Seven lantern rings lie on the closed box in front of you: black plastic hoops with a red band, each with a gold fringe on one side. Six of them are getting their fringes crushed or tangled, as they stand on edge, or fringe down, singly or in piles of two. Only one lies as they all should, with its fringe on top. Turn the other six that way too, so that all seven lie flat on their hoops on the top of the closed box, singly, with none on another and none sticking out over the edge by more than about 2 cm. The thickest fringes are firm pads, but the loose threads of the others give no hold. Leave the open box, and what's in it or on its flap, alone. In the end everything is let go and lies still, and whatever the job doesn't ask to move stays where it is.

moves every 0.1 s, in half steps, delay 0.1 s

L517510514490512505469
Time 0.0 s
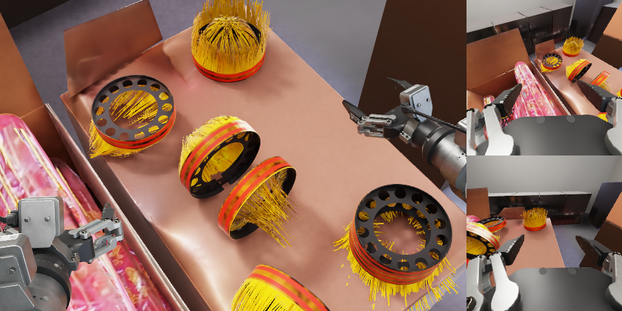C557 R561699415449526582585499553100e674711308 L450664337491559580599500511100e498572212

L531522529477522512469
L539528542477526514478
L543528550480524510494
L539528542483520507500
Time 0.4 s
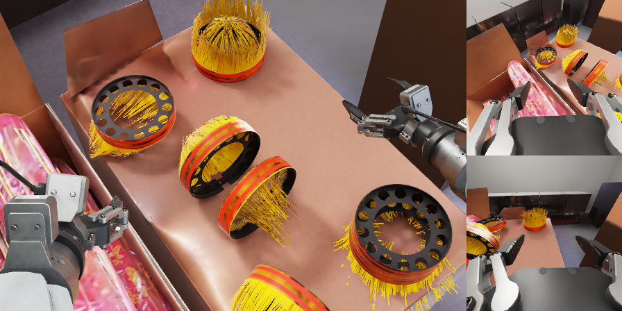C557 R561699415449526582585499553100e674711308 L457669344498570571600508495070e496569221

L538526544485520508500
L539530548482524509500
L536528545483522507500
L533526546486520506500
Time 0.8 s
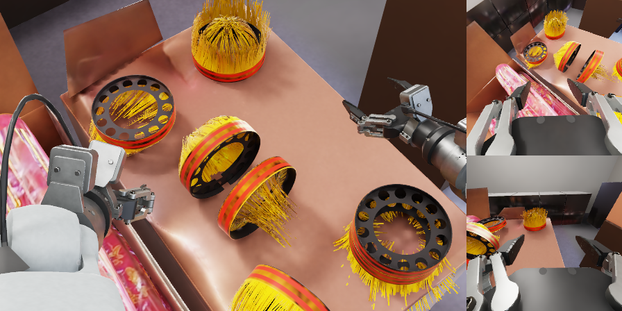C557 R561699415449526582585499553100e674711308 L465674353504578563597511479070e492567235

L537530550483524507500e471502571
L534526545486522506500e470506562
L535524549488522505500
L538530552484526503500
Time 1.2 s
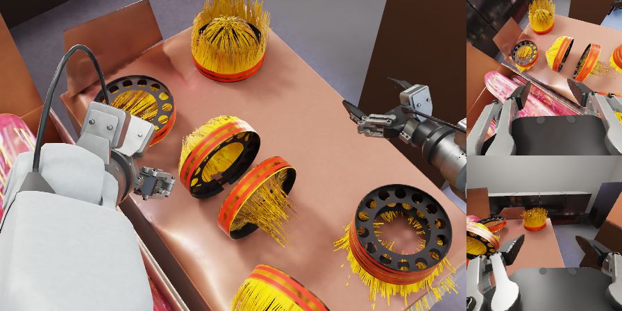C557 R561699415449526582585499553100e674711308 L472680362510584553592512463070e488567249

L533528548486522504500
L530526550488522505500e474518569
L537530550486526504500e468526574
L535526549489522501500
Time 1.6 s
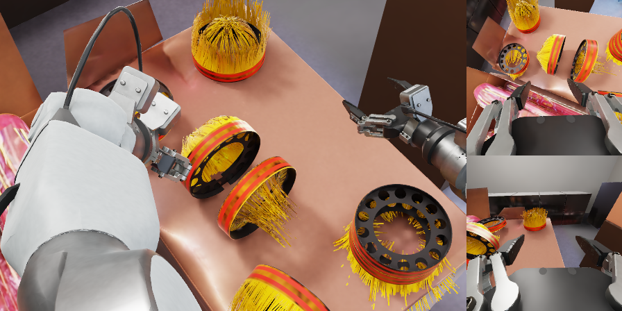C557 R561699415449526582585499553100e674711308 L479686371516589542584510446070e485570264

L530524543489520501500
L528524536489520501500
L522522535491516501500e474528548
L518516529494512500500e468528534
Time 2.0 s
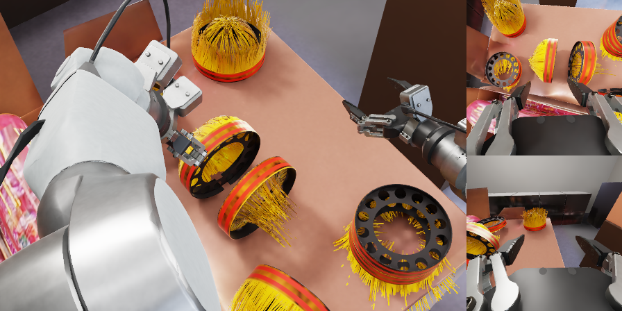C557 R561699415449526582585499553100e674711308 L484691378520593532576506435070e483574276

L520510523497510497500
L513510517496512499500
L511510512494514500500
L508508513494512500500e480522523
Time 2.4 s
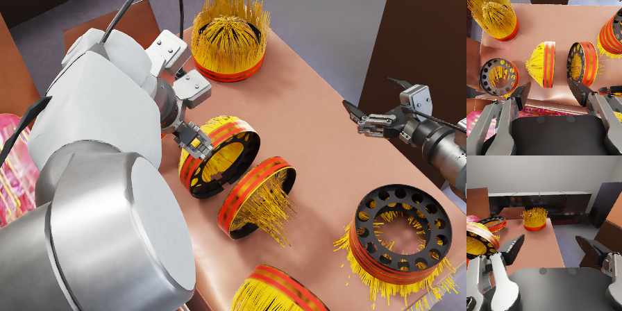C557 R561699415449526582585499553100e674711308 L488693381524593527570503428070e479578281

L508506513496510501500e474522517
L511506512496510499500
L511506510496510499500
L505506510496508499500
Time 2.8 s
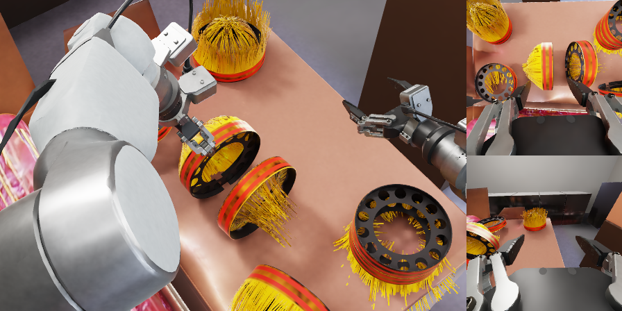C557 R561699415449526582585499553100e674711308 L490694383526594522564500423070e477581285

L503504505e487512506
Le486508498
hold
hold
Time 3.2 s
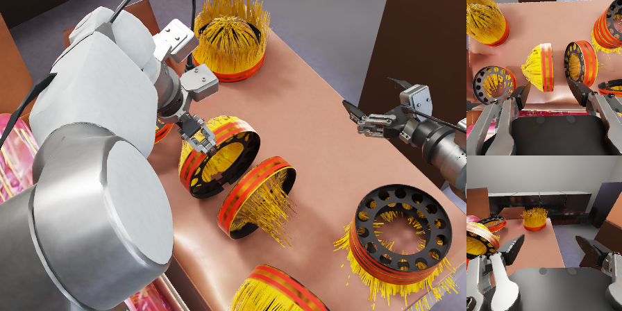C557 R561699415449526582585499553100e674711308 L490695384527594520563499422070e475583287

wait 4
L504520501
L510540503
L518552502499502497500
L520550504
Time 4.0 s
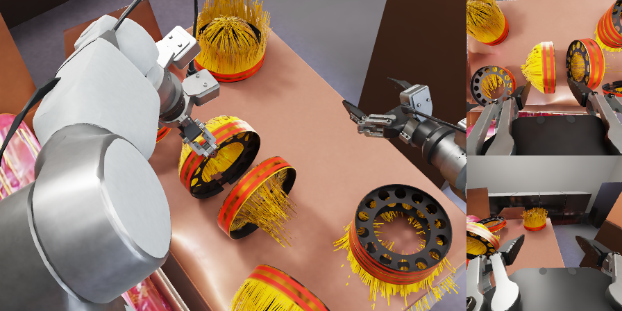C557 R561699415449526582585499553100e674711308 L491701385526594521563500422070e474585289

L514532502e482522515
L512522502e480520508
L511522504
L508516501498502499460
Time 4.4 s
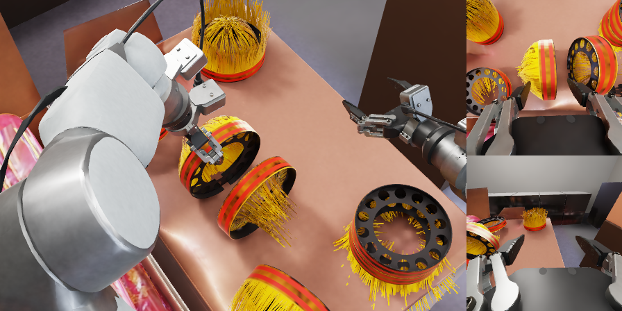C557 R561699415449526582585499553100e674711308 L493707386527594521563499422070e472588291

L504506499498502499460
L502500501500500500460
L502500501500500500474
L503500499500500500483
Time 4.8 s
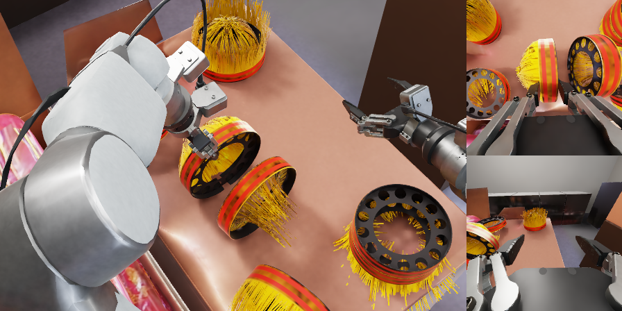C557 R561699415449526582585499553100e674711308 L493708386527594520562499422032e472589292

L503500499500500500483
L503500499500500500483
L501492503
L502484507
L503474518516506497490
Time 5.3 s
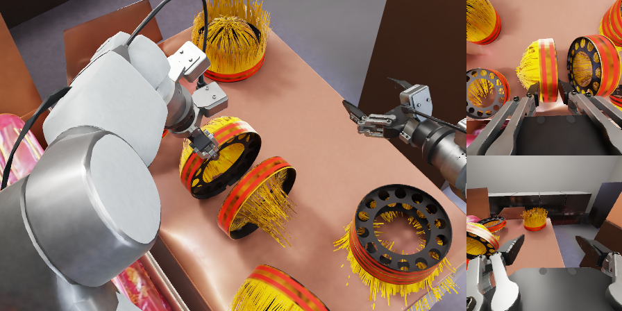C557 R561699415449526582585499553100e674711308 L493707386527594519562498422032e471589291

L504468527531514495490e458504455
L501482509520508496490e465506466
L506494500505502497490
L504496499
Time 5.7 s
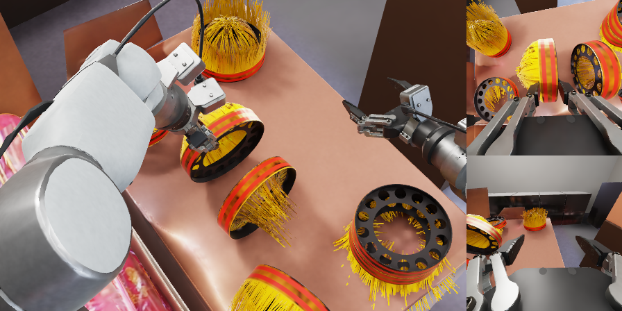C557 R561699415449526582585499553100e674711308 L494703389530590530558508419032e467589287

L501496503
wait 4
L500498500515540513490
L500500500527582526490
L498500499530592531490
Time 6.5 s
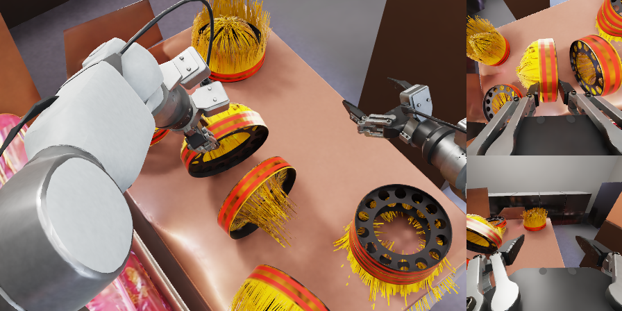C557 R561699415449526582585499553100e674711308 L495702389531590530529522407032e467589287

L496502501532592531490
L504498520534556517490
L511494539534520498490e490502491
L519510546535510495490
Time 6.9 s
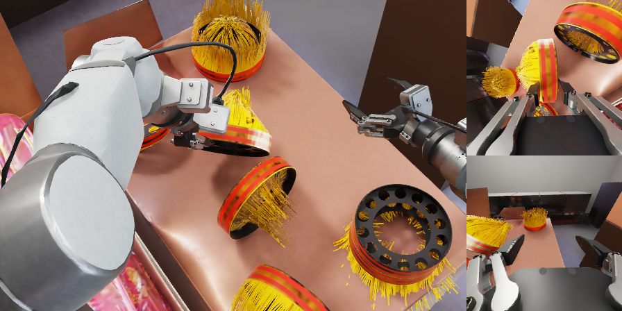C557 R561699415449526582585499553100e674711308 L496701394534585540484547413032e467590288

L517526552537510497490
L523546545535510496490
L522554543535508496490
L522562536535508496490
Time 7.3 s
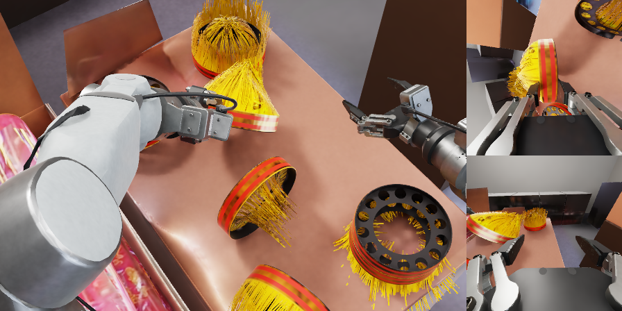C557 R561699415449526582585499553100e674711308 L499706406538570560479570432032e463596291

L519564533534508498490
L514558523534506500490
L512548514535506501490
L509536505520502498490
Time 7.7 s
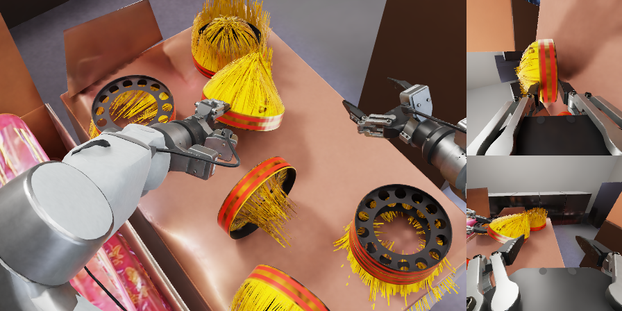C557 R561699415449526582585499553100e674711308 L502715414541551576475586455032e459607297

L504532499
L501512503501500498539
L499506502502500501539
L499508497500500500532e504500506
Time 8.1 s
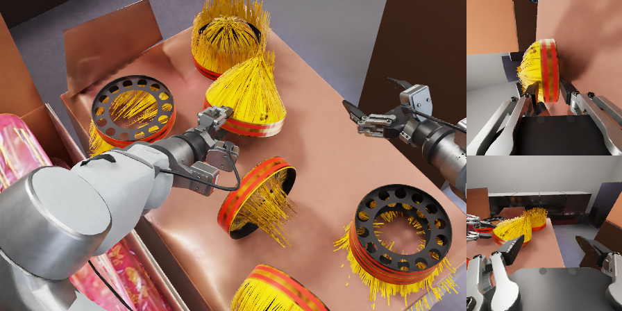C557 R561699415449526582585499553100e674711308 L502719413541550576476587456062e458611299

L499508496500500500512
L496510492495500503500
L497510491492500504500
L494520486490500505500
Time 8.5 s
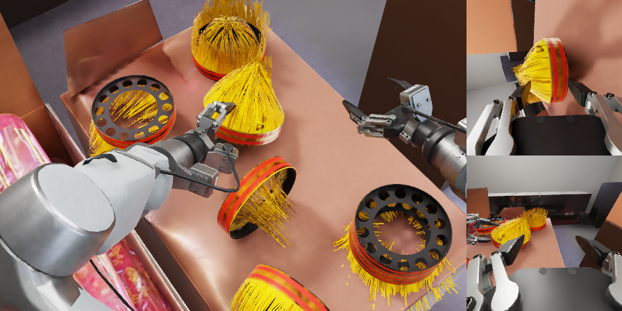C557 R561699415449526582585499553100e674711308 L501720413540552575475585454069e459611300

L490534478485500508500
L489542475485500508500
L490540478485500508500
L488538477485500508500
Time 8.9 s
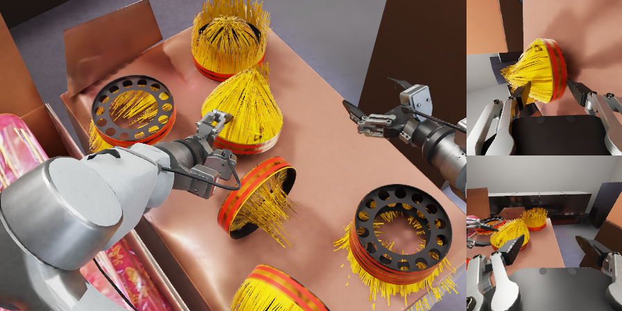C557 R561699415449526582585499553100e674711308 L499728408537562569471578445069e461609301

L489532482487500506500
L486518479490500505500
L484508472490500505500
L481476467
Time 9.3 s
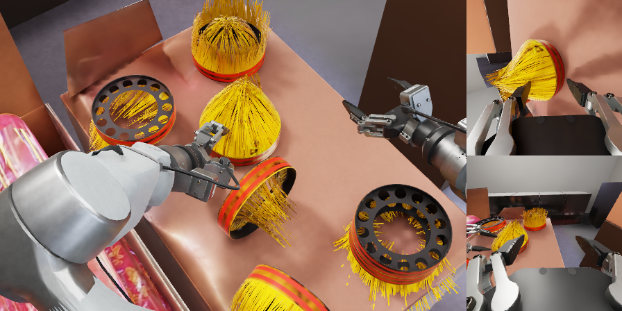C557 R561699415449526582585499553100e674711308 L497732404534569564467572439069e462607300

L480450464
L476424457
L475412448
L483444467
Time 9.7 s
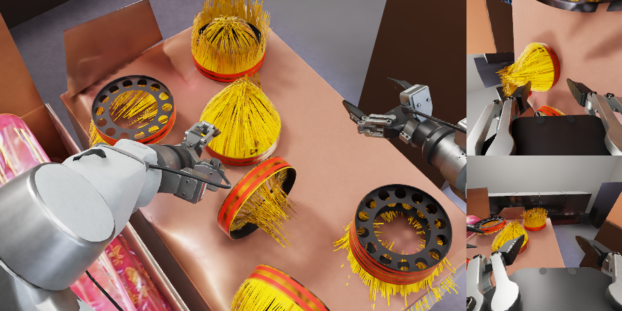C557 R561699415449526582585499553100e674711308 L493718396534570563467572438069e461599292

L493482489e506484487
L502504494e507496504
L501502496
hold
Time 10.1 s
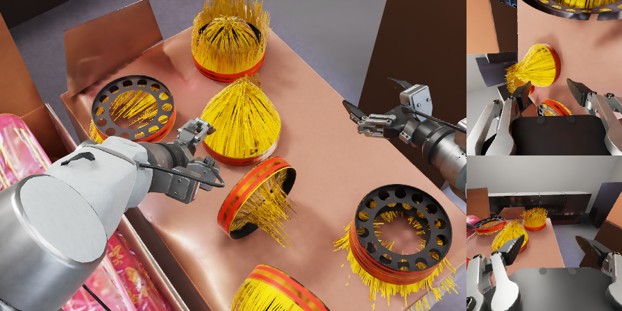C557 R561699415449526582585499553100e674711308 L492716395534570563467572439069e461595287

hold
hold
hold
L500500500488472473500
L500500500473442447500
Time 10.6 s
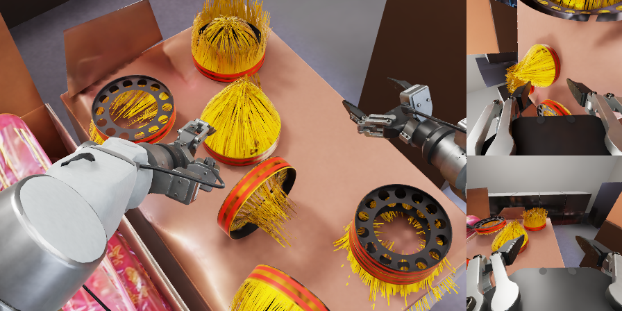C557 R561699415449526582585499553100e674711308 L491716395534569564479572434069e460596286

L503504497467436439500
L507502498467436439500
L477502512479452453500
L453502527493468470500
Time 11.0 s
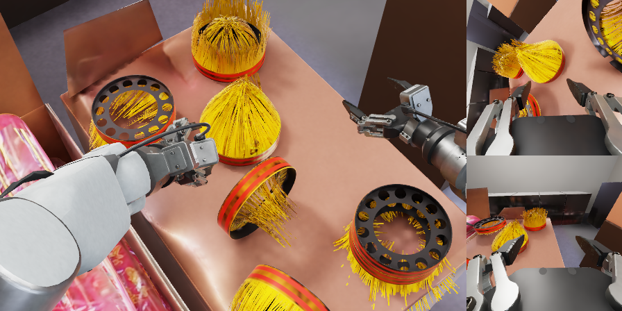C557 R561699415449526582585499553100e674711308 L490716395535569564538552424069e455600284

L433502537499474479500e480530502
L435502538500478481500
L436504536499480483500
L436504536499480483500
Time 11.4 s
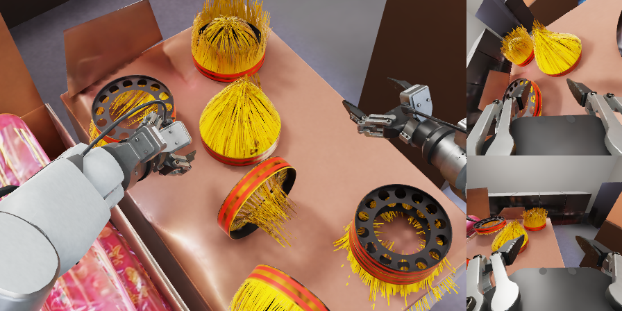C557 R561699415449526582585499553100e674711308 L477716402533564569558544431069e450606283

L435500538500480481500
L438500537499482483500
L437502539499482483500
L435502540500480481500
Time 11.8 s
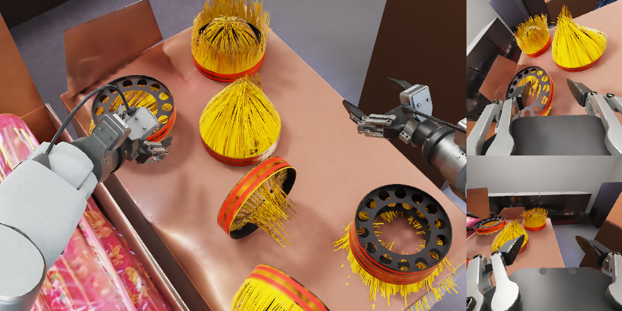C557 R561699415449526582585499553100e674711308 L465716409532561573572535440069e447613284

L434504535500480481500
L436502536500482481500
L435502538500482481500
L436502536500482481500
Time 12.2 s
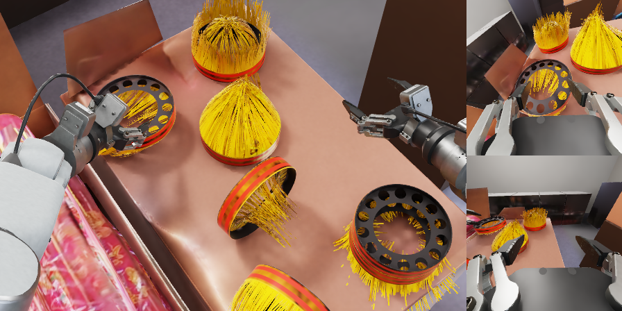C557 R561699415449526582585499553100e674711308 L453717417530557577584523450069e444621286

L439502533502484482500
L445502528501486484500
L452502525500488487500e502526520
L462500519501490490500e505520518
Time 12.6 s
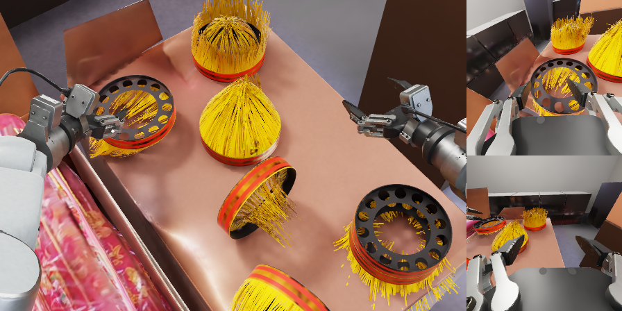C557 R561699415449526582585499553100e674711308 L442717422529553580591512460069e443628289

L472502516500494494500
L483506507
L489500509500496494500
L489500507499492489500
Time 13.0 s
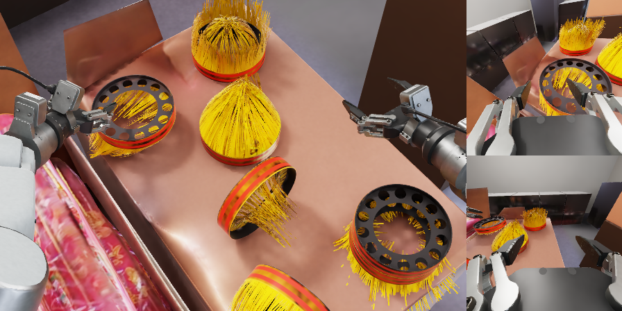C557 R561699415449526582585499553100e674711308 L438717424528552581593508463069e444631291

L486500506499492489500
L486500506501494490500
L486500506501494490500
L486502504501492492500
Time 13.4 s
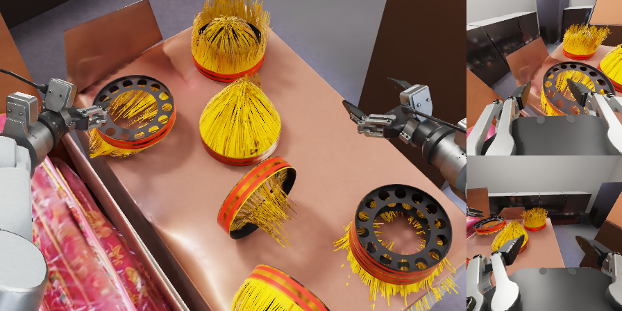C557 R561699415449526582585499553100e674711308 L435717425528549582595500468069e443633291

L488500505500494494500
L495500503
hold
hold
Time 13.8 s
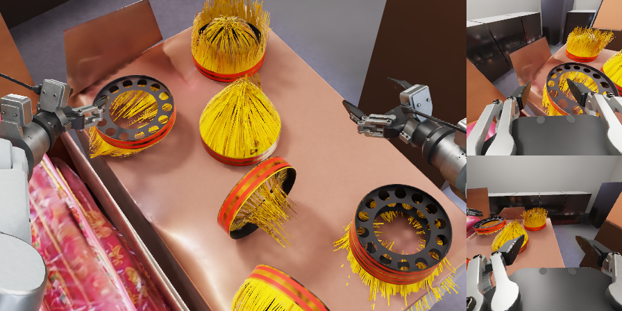C557 R561699415449526582585499553100e674711308 L433717426527549583596498471069e443634291

hold
L515518507
L525536512
L527550519
L516552522
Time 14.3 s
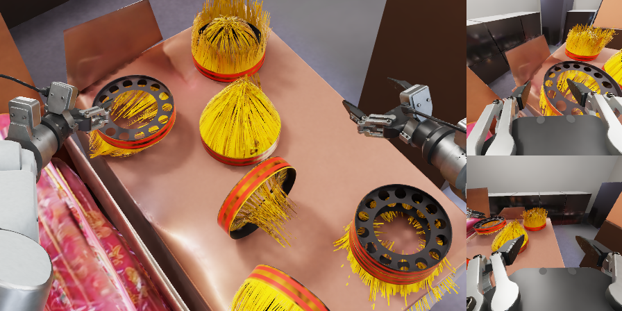C557 R561699415449526582585499553100e674711308 L437723428527549583595498470069e444637294

L506542521
L503534516
L501516509499500502460
L501504503499500502460
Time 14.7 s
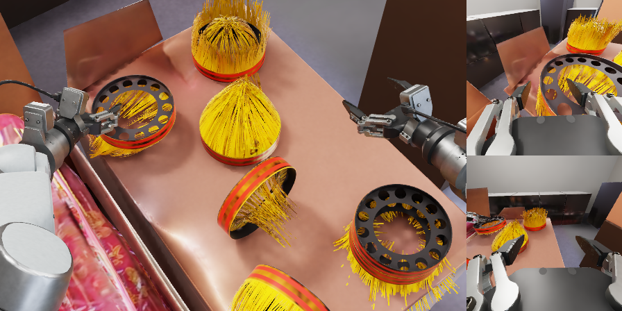C557 R561699415449526582585499553100e674711308 L438730431527549583595498470059e446642298

L499498502499500502460
L502500501500500500475
L502500501500500500478
L502500501500500500478
